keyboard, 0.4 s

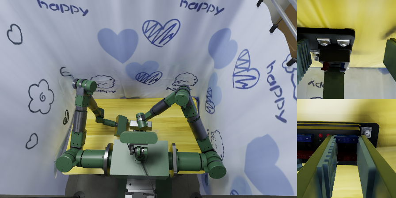R -59 1212 424, 0 100 0, 100 0 -6, 18. L -121 1230 441, 80 60 -3, 3 0 100, 66. Camera 1252, 0 86 50, 100 1 0

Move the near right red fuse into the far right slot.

R> r12 w1 x10 L> a1 f1 j1
